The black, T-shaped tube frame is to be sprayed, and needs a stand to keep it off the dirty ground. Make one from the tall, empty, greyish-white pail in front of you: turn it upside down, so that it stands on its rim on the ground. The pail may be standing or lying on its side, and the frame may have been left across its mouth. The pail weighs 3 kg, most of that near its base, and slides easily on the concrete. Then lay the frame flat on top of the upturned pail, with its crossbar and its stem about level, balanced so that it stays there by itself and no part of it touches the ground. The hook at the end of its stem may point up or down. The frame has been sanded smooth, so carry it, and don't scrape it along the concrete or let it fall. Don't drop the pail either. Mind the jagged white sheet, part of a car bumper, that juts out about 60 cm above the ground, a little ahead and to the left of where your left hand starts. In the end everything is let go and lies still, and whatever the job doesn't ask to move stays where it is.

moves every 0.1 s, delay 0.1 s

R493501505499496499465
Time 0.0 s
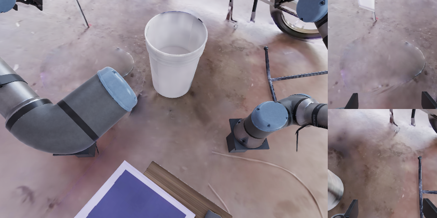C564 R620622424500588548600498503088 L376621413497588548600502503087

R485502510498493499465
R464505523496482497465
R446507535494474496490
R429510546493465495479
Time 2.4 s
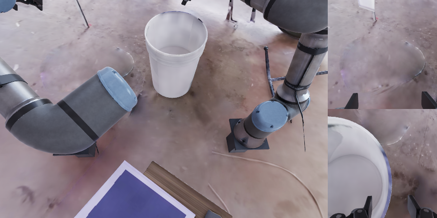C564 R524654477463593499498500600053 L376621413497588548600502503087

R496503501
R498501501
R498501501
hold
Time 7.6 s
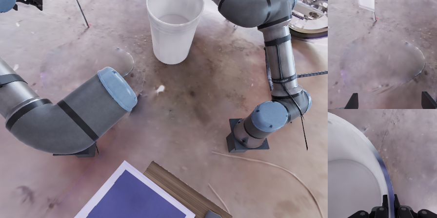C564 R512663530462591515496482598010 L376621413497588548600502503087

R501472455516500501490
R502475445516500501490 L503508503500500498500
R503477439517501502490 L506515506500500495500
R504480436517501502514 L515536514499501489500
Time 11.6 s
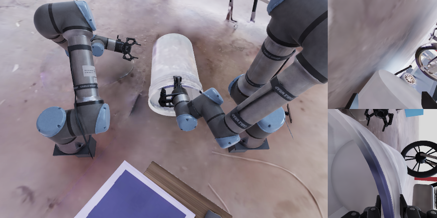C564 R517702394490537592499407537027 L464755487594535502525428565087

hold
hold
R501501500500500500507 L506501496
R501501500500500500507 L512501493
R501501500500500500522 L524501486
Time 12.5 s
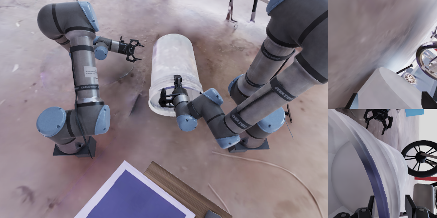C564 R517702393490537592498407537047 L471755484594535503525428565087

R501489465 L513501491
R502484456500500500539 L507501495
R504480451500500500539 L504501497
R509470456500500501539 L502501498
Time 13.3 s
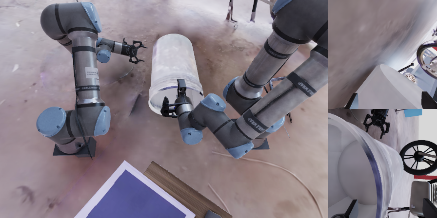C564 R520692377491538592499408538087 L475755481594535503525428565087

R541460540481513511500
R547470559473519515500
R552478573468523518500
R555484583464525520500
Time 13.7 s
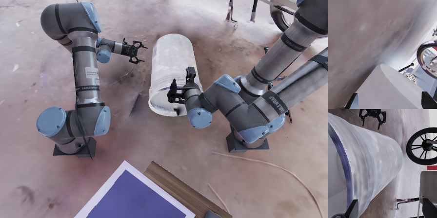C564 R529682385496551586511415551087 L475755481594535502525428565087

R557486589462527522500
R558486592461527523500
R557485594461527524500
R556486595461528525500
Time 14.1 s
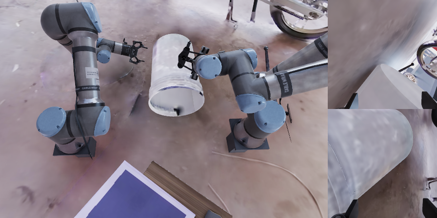C564 R543680405505576565537438569087 L475755481594535502525428565087

R554488596461528525500
R551495595461529526500
R548502594460530526500
R542516590459530526500
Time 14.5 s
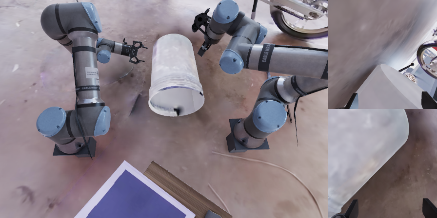C564 R555678424502592539560468573087 L475755481594534502525428565087

R537528585458531526500
R528545577457531526500
R521559571457532526500
R512573563457531525500
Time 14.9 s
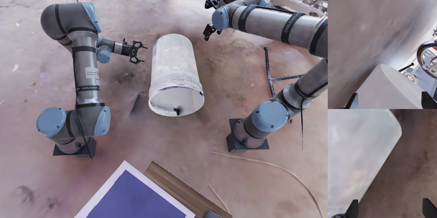C564 R564684447485599502582511556087 L475755481594534502525428565087

R505583557457531524500
R499592551458531524500
R495597547458530523500
R492600544459530523500
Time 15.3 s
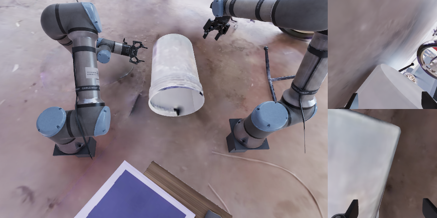C564 R566700460466591477587540529087 L475755481594534502525428565087

R491601543459530523500
R490601543459530522500
R490599543459529522500
R489592540462527520500
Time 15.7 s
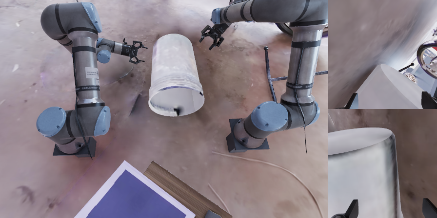C564 R563727472439568459578561485087 L475755481594534502525428565087

R487586536465525519500
R484570526472520515500
R481557517478516512500
R483540509485511508500
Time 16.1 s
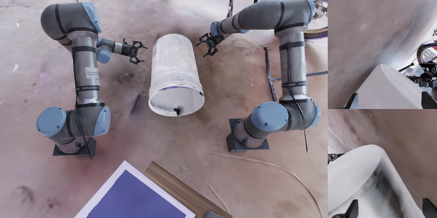C564 R560748480421544457561563452087 L475755481594534502525428565087

R485528504490507505500
R490516502494504503500
R493509501497502501500
R496504500
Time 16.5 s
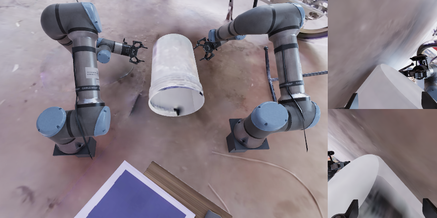C564 R556756482416535459554561442087 L475755481594534502525428565087

R498502500
hold
hold
hold
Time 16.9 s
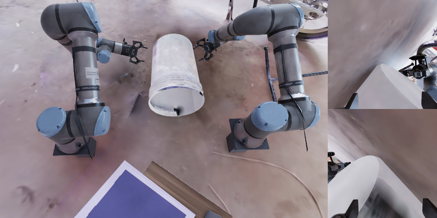C564 R555756482416535459553560441087 L475755481594534502525428565087

R494501499 L504500500
R489501499 L509500500
R480501499 L519501500
R472502499 L528502500
R467502499 L534503500
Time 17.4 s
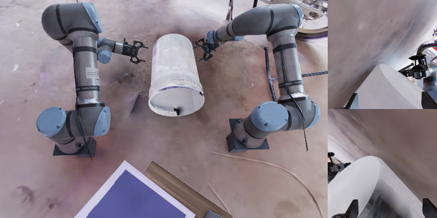C564 R553757482416535459554560441087 L477755481594535503525428565087

R464502498 L537503500
R465502498 L536503499
R466501498 L535502499
R471501499 L531502499
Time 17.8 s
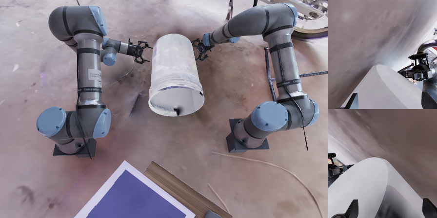C564 R545757481416535459554560441087 L485756481594535503525428565087

R474500499 L527501499
R480500499 L521501499
R485500500 L516501499
R490498499 L510499499
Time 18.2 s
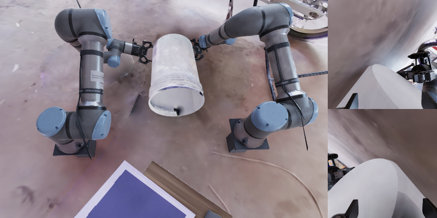C564 R538758481416535459554560441087 L492756481594535503525428565087

R494495499 L506497499
R497492499 L504494498
R499489499 L502491498
R499486500 L502488498
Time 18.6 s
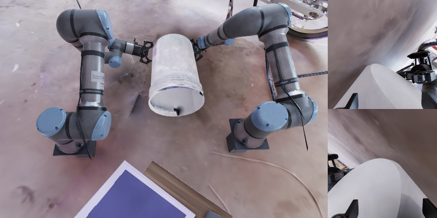C564 R537757480416535459554560441087 L493756481594535502525428565087

R500485500 L501486498
R500485499 L501486497
R500485499 L501486497
R500484499 L501486497
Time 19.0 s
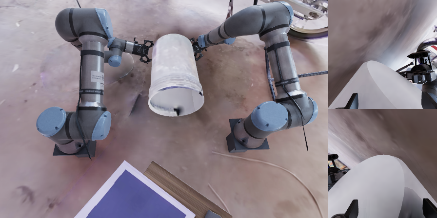C564 R537755480416535459554560441088 L494753481594535502525428565087

R499483499 L501485497
R499482500 L501484498
R499483499 L501484498
R499483500 L501485498
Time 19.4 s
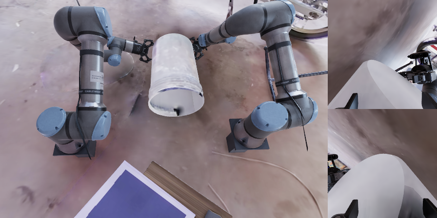C564 R537752479416535459554560441088 L493751480594535502525429565088

R499484500 L501486498
R498487500 L501489498
R498490501 L501491499
R498492501 L501494499
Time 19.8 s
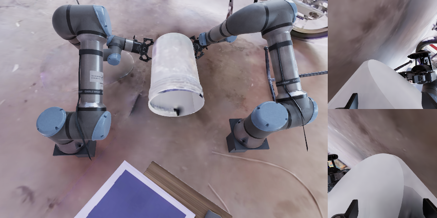C564 R537750479416535459554560441088 L493748479594535502525429565088

R498493501 L501495500
R498494502 L501496500
R498494502 L501496500
R498495502 L501496500
R498495502 L501496500
R498495502 L501497500
R498495502 L501497500
R498495502 L501497500
R498495502 L501497500
R498495502 L501497500
R498495502 L501497500
R498494503 L501496501
R498492504 L501494503
R497491509500499501500 L501493507502501499500
R497490514 L500491512503502499500
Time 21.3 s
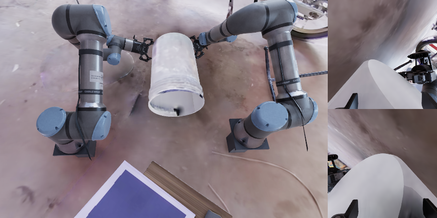C564 R537749479416535459554559440088 L493747479594535502525429566088

R496489522501497501500 L500490519504504499500
R495490527501497501500 L500489525505505499500
R495491534501496501500 L500487532506507499500
R494490539501495501500 L499487538507508499500
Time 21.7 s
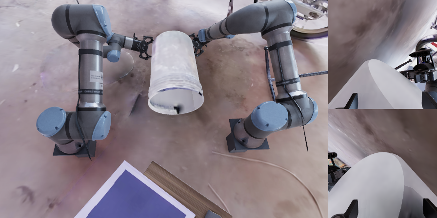C564 R536747483417534457555560441088 L493746483594535501527427563088

R494490543501495501500 L499487542507509499500
R493490546500494501500 L499488544507509499500
R493484546500494500500 L499484543507510499500
R493479545500494500500 L498478542507510499500
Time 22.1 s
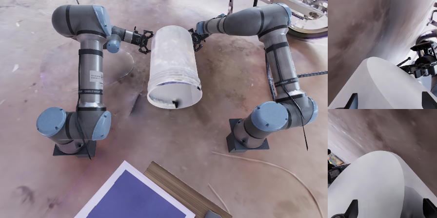C564 R535746493418534454557560444088 L493743493594535496531423557088

R494466535500495500500 L499466532507509499500
R495456526501496501500 L499456523506508499500
R496450513501497501500 L500450511505506499500
R497446503501497501500 L500444502505504500500
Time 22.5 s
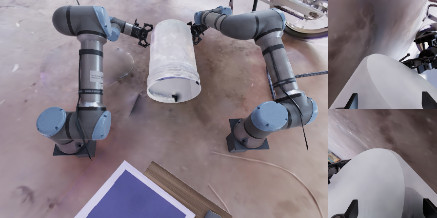C564 R534740501421534450560560446088 L492738501593535491534421550088

R498445494 L501443494504503501500
R498443489501497500500 L501445488504502501500
R498445482 L502447481503502502500
R499446478 L502448477503502502500
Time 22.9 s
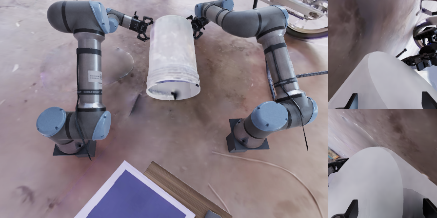C564 R534730501421534448561560448088 L492726501593535489536419547088

R499447474501498501500 L503449473503502503500
R499447472501498501500 L503450470503502503500
R500448469501497501500 L503451467504501503500
R500449466 L503451465504501503500
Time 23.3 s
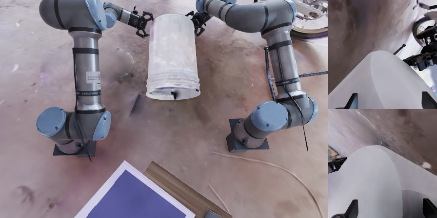C564 R534717495423534447562560449088 L492713495592538489539419544088

R500450464 L503453463503501503500
R500452463500498500500 L503454462503501503500
R500453462 L503456461503501503500
R500455461500498500500 L503457460503501503500
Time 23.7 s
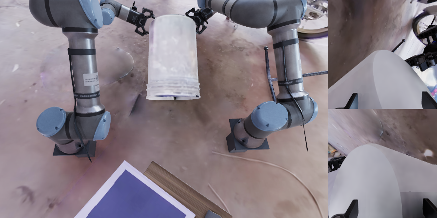C564 R534707487423534446562560450088 L492704487591541489541419542088

R500456461 L503459459503501503500
R500458460501497500500 L503460459503501503500
R500460460 L503462459503501503500
R501461459 L503464458503501503500
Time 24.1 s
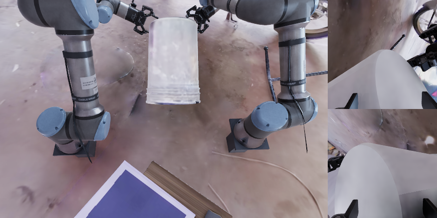C564 R534696477424534444563560451088 L492693477589544490544419539088

R501463459501498501500 L502465458503501502500
R501465459 L502467457502501502500
R501466458500498501500 L502469457502501502500
R501468457 L502470456502501503500
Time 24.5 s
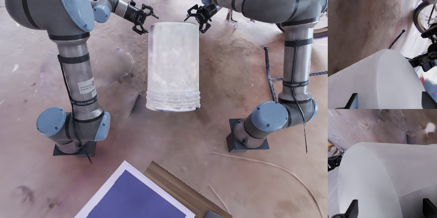C564 R535688467425534443564560452088 L493685467588546490546419537088

R501469456 L502472455502502503500
R501470455500498500500 L502473454502502503500
R501472455 L502475454502502503500
R501473454501498500500 L502477453502501503500
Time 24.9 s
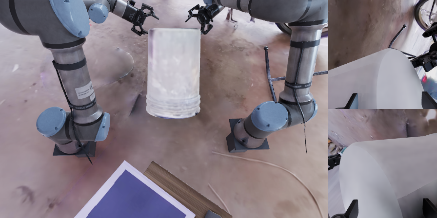C564 R535681457426534442565560453088 L493678457587548490549420535087

R502476453 L502479452502501503500
R502478452501498500500 L502481451502501503500
R502480451 L502483451503501503500
R502482451500498500500 L501485450503501503500
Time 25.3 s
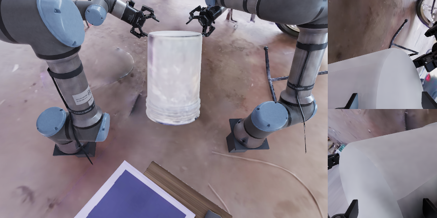C564 R535675446427534441565560454088 L493673446586551490551421533087

R502484450 L501487450503501503500
R502485450500498500500 L501488449502501503500
R502487451 L501490451502501502500
R502488452500498501500 L501492452502501502500
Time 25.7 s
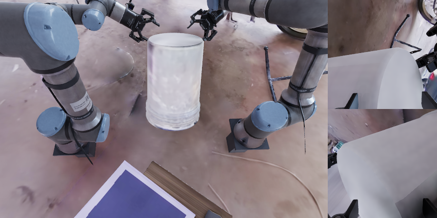C564 R536672434428534440566560455088 L493669434584553490553421531087

R502490457 L501494456502501502500
R502492461 L501495460502501502500
R502494467501498500500 L501497466
R502495472 L501498472
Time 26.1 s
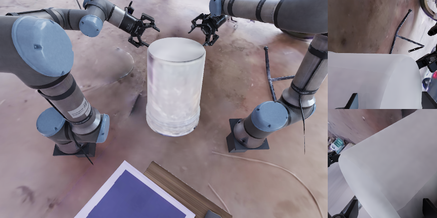C564 R536670423429534439567560456088 L493667423583555490555422529087

R501496479 L501499479501501501500
R501497484 L501499484
R501498490 L501499490
R501498494 L500500493
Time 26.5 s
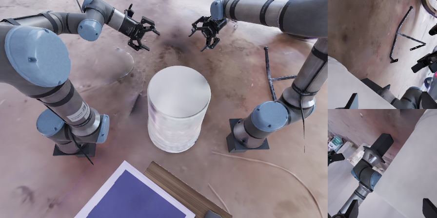C564 R536669418429534438567560457088 L494667418583555490556422528087

R501498497 L500500496
R500498498 L500500497
L500500498
hold
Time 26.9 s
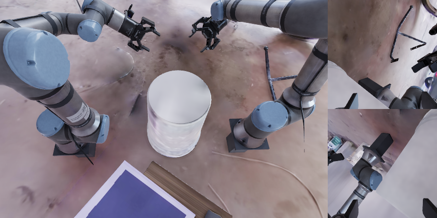C564 R536669417430535438567560457088 L494667417583556490556422528087

hold
R502499505500500500474 L498501503
R504499510500500500474 L497501507
R511502522500500499474 L490503518
R518505533500500498490 L483504529
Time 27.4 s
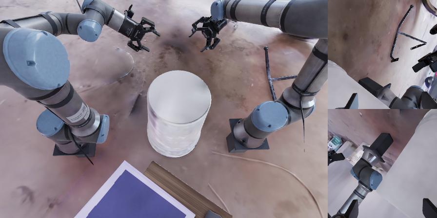C564 R537668417430535438567560457080 L493667417583556490556422528087

R532513538501501494488 L472510534
R544521540502502491500 L462515535
R560532536503503486500 L449523531
R572541531504504481500 L439531525
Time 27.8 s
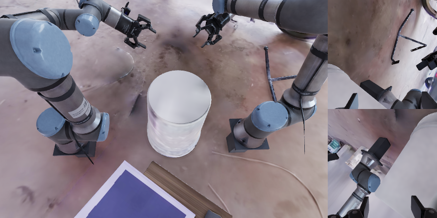C564 R543671425431538439570558457061 L488669424582556490556422528087

R583549527505506477500 L434535519
R590553524505507474500 L432537514
R595556522506509472500 L443531509
R599557520506511471500 L454526506
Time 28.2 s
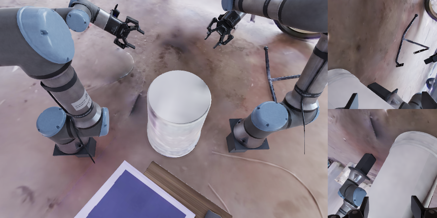C564 R561682432436552443577547456061 L473676429582556490556422527087

R601556519506513471500 L470517503
R602556519506514470500 L482511502
R603554518506516470500 L490506501
R604552518507517470500 L495504501
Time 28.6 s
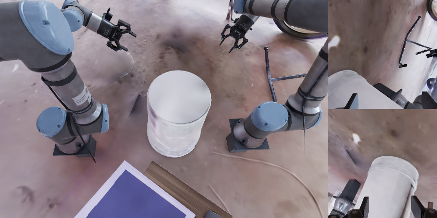C564 R585695437446569452582530450061 L464681430582556490556422527087

R605551517507519470500 L497502501
R606549516507520470500 L499502501
R607547515507521470500
R608545514507523470500
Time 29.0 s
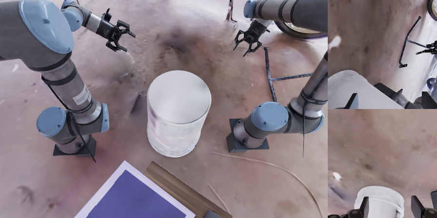C564 R610707441459584464579513440061 L463681430583556490556422527087

R609543512507524469500
R610541511508525469500
R611539508508526469500
R612537507509527470500
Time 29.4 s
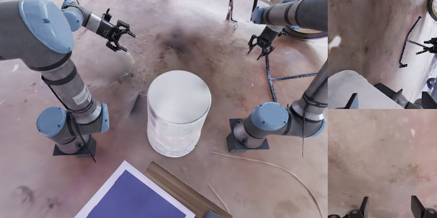C564 R632717444473593474569500428061 L463682430583556490556422528087

R612534504509529470500
R613532502510530470500
R614529499510531470500
R614528497510532470500
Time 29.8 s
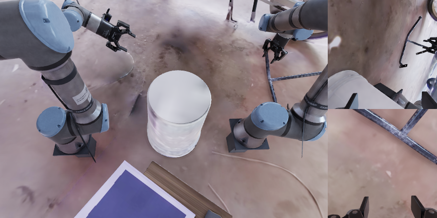C564 R659725446493599485549490414061 L463682430583556490556422528087

R613525493511532470500
R612524491511533471500
R606525489511531473500
R599526487510529475500
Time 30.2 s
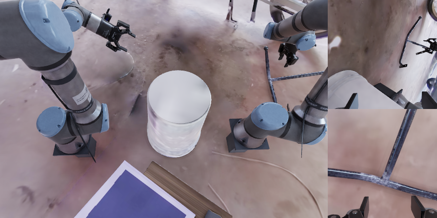C564 R689733446518598494519490402061 L463682430583556490556422528087

R582527488508523480500
R567529489506518484500
R548525492504512489500
R534521494503508493500
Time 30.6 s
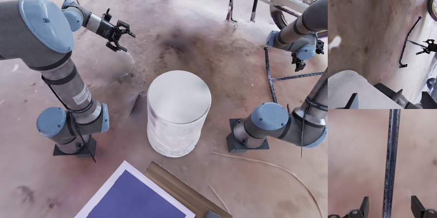C564 R710739443534594495497496400061 L463682430583556490556422528087

R521514496502504496500
R512509498501502498500
R507505499
R504503499
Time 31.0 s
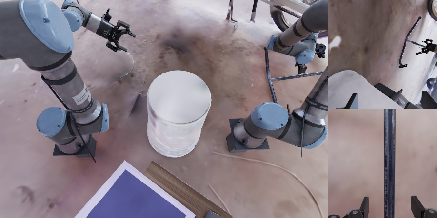C564 R715743442538592495492498400061 L463682430583556490556422528087

R503502500
R502501500
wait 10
R502506499
R505512499
R509523498
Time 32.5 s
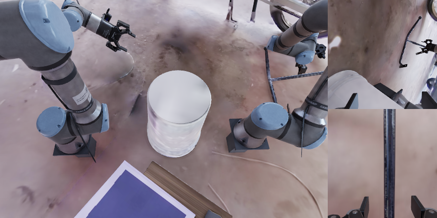C564 R716744442538592495492498400061 L463682430583556490556422528087

R513532497
R515538497
R517541497
R516539498
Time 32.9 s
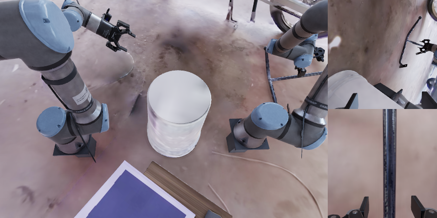C564 R719751441539592495492498400061 L463682430583556490556422528087

R515536498
R512529499500501500482
R509522499500501500482
R505514500500501500474
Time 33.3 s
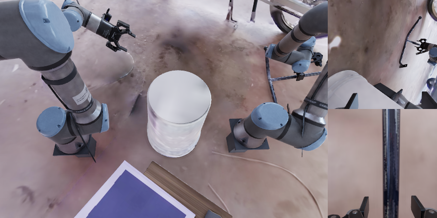C564 R723759441539592495492498400061 L463682430583556490556422528087

R503508500500500500474
R501503500500500500460
R500501500500500500460
R500499500500500500463
